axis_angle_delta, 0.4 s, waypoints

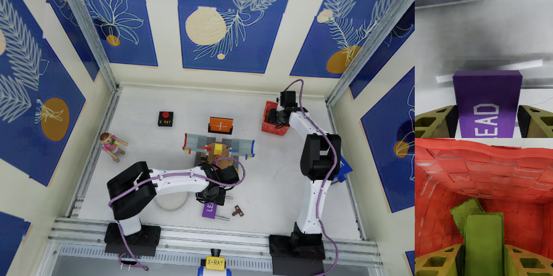R 567 -266 49, 54 0 -84, -8 -100 -6, 31. L 151 20 38, 3 -8 -100, -15 -99 7, 49. Camera -119 40 946, 52 2 -85, 7 -100 2

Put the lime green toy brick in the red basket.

right position: 0.4 0.5 0.0; rotation: 0.72 -0.49 0.49 2.1; gripper: 2.0
left position: -0.3 0.6 -2.0; rotation: 0.78 0.53 0.34 3.2; gripper: 2.5
